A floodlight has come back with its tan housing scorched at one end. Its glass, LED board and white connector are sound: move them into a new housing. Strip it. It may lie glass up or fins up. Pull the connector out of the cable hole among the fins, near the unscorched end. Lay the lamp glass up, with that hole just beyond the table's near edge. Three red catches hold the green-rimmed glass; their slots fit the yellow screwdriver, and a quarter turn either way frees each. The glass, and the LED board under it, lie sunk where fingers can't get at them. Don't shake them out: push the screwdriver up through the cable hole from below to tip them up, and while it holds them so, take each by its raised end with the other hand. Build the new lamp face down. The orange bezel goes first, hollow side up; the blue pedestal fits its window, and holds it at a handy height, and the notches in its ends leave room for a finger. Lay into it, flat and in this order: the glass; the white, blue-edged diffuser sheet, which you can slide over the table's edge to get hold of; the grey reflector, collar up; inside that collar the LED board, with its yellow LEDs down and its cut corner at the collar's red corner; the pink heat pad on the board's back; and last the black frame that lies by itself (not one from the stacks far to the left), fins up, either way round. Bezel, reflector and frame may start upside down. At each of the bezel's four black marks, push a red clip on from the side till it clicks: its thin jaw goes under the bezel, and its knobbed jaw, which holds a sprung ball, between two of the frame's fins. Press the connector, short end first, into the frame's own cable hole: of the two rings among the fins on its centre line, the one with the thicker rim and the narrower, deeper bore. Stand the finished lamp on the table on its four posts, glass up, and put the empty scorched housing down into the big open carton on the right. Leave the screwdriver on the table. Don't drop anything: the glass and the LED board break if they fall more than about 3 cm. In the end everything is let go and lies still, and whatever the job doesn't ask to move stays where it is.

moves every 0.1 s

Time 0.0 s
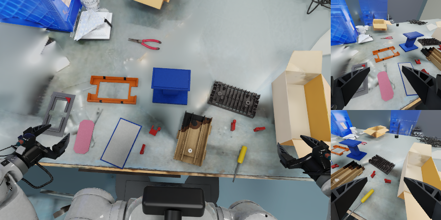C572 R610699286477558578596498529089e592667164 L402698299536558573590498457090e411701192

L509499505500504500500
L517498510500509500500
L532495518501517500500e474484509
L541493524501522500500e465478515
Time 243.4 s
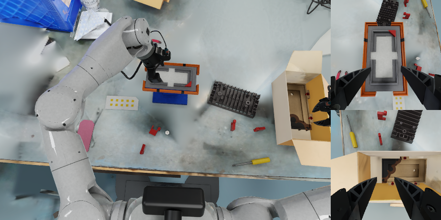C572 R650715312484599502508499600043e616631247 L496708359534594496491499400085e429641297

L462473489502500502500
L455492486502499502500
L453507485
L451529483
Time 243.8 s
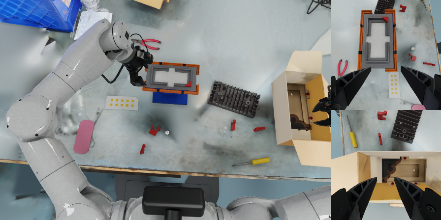C572 R650715312484599502508499600043e616631247 L478706354532595499492502400084e413638290

L452541483
L457553482
L462557484498498500500
L468560485498498499500
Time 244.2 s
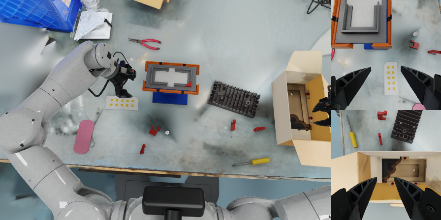C572 R650715312484599502508499600043e616631247 L462725349532595500493502400084e402646283

L472562487e487532489
L478556488498500499500e492531493
L483549490497499498500
L488535493
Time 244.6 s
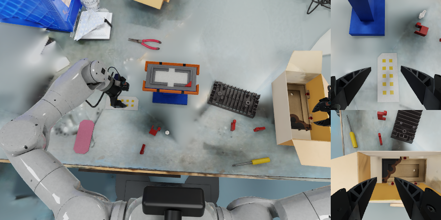C572 R650715312484599502508499600043e616631247 L453746346534594498494500400084e399656280

L491524495
L496512497
L498505499
hold
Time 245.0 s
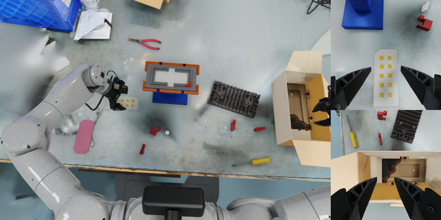C572 R650715312484599502508499600043e616631247 L452750345534594497494499400084e399658280

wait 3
L503506500
L506512500
L507514498
L506513498
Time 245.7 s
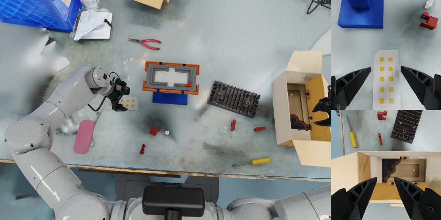C572 R650715312484599502508499600043e616631247 L453754345534594498494500400084e400659281

L504510499
L502508499
L501505499
L501503499
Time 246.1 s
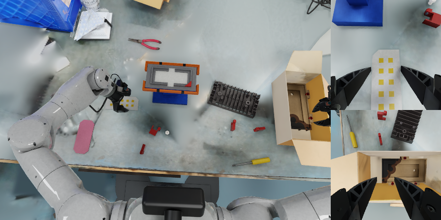C572 R650715312484599502508499600043e616631247 L454757345534594498494500400084e401661282

L501502500
L501502500
hold
hold
hold
hold
hold
L501501499
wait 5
L500499499
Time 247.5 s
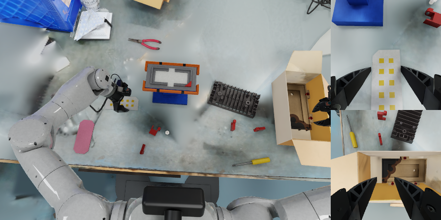C572 R650715312484599502508499600043e616631247 L454757345534594498494500400084e401661282

L500499499500500500460
L500499500500500500460
L499499500500500500460
L499499500500500500460
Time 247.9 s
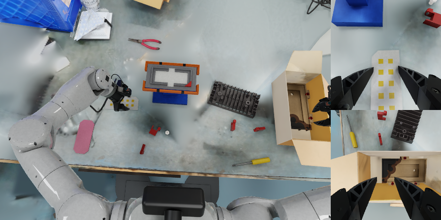C572 R650715312484599502508499600043e616631247 L454757345534594498494500400070e401661282

L499499500500500500460
L499499500500500500460
hold
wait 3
R492497504502497498540 L500493500
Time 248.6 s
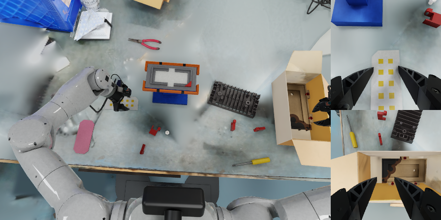C572 R650715312484599502508499600043e616631247 L454757345534594498494500400070e401661282

R485493509504494497540 L500486500
R471487517508489496527 L498474502504501499490
R464483522510485494508 L497465502507503499490
R450478526513480494500 L493460500515507497490
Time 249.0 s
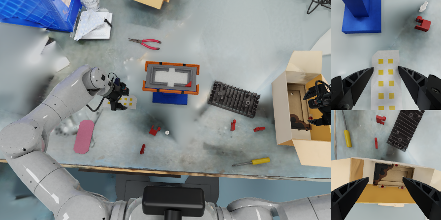C572 R639709320492599512490487599083e615624241 L453748344535594502490506401070e396657276

R444475527515478493500 L491459498522511495490
R438475526518475494500 L490457495526514494490
R435476523519473495500 L493455494529515494490
R433479518519472497500 L500456494530515494490e478502443
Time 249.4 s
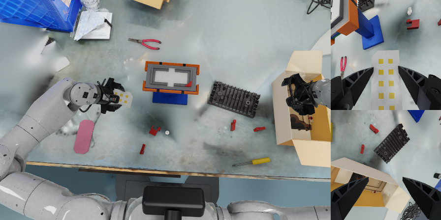C572 R619700331494595532459469586083e615620233 L451733342545586524473538412070e385654260

R433480516519472499500 L504458492530515494490e484504447
R434481512519472501500e514526483 L510464490529515493490
R435481510519472503500e516533487 L512468488528515494490
R434482508519471505500 L517468489528516494490
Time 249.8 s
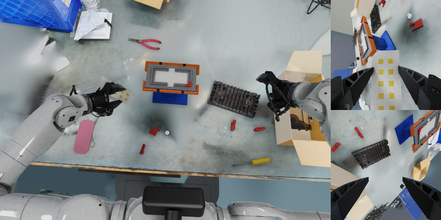C572 R590692338475581553428448546083e620629226 L456715339564562546462577450070e379654240

R437483506518471506500 L520468489528516494490
R438484503517471507500 L523470489528515494490
R440486502516471508500 L526471488528516494490
R440488499514471509500 L530473487528517494490
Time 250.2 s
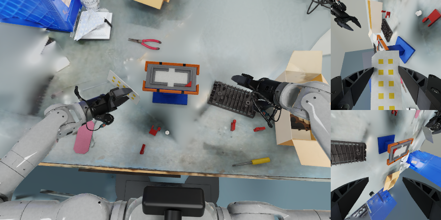C572 R567686340449566556423437504083e622637227 L465703335578537550463592490070e378654235

R443489498513471509500 L533474488528516494490
R445491496512471509500 L539476489528516494490
R446492494512471509500 L543477488528517494490
R446494491510471510500 L549480488528518494490
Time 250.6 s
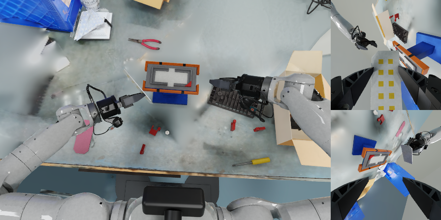C572 R541680339417544535444430456083e618633242 L481691330593506537477588542070e380656243

R445496489509470511500 L554482488528517494490
R446499486508470511500e475500552 L553486488524515495490e513521541
R448500483508471510500e471506551 L549489489520514495490e515524537
R454499483506474510500 L535493493514509496490
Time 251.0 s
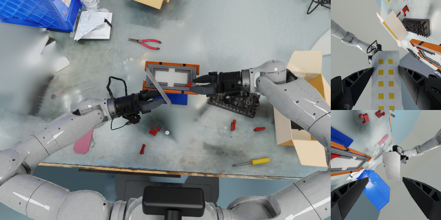C572 R519678333404527501480431430083e609632261 L500685325598490518494570571070e385662258

R460500484505477508500 L526496494509507497490
R471501489504484505500 L513495498505503498490
R479501493502489504500 L505497499
R490501497501495502500
